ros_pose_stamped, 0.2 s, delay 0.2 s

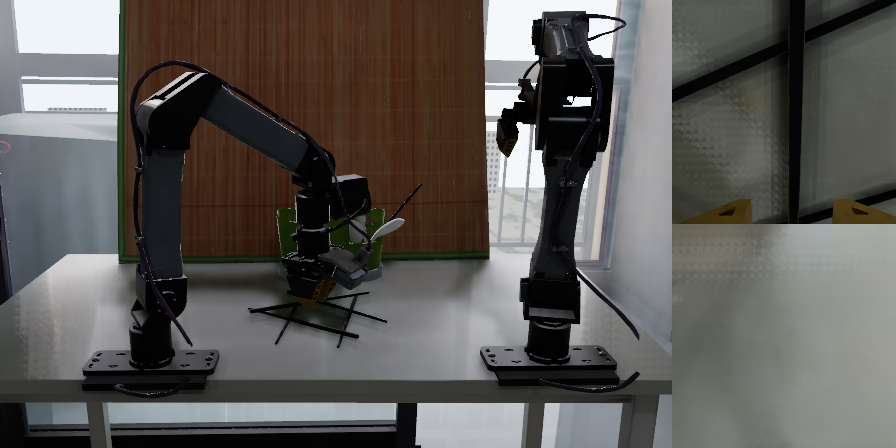R 272 -354 296, 44 2 -90, 0 -100 -2, 93. L 134 56 60, 1 -2 -100, -83 55 -2, 27. Camera -950 37 483, 97 -1 -26, -2 -100 0
right_pose: {position: {x: 0.2721, y: -0.3542, z: 0.2962}, orientation: {x: -0.974, y: 0.002, z: -0.228, w: 0.012}}
right_gripper: {position: 0.0930}
left_pose: {position: {x: 0.1337, y: 0.0565, z: 0.0599}, orientation: {x: 0.473, y: -0.881, z: 0.013, w: 0.000}}
left_gripper: {position: 0.0269}

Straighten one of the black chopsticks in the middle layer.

right_pose: {position: {x: 0.2719, y: -0.3541, z: 0.2962}, orientation: {x: -0.974, y: 0.002, z: -0.228, w: 0.012}}
left_pose: {position: {x: 0.1349, y: 0.0594, z: 0.0260}, orientation: {x: 0.474, y: -0.881, z: -0.004, w: 0.001}}
left_gripper: {position: 0.0280}
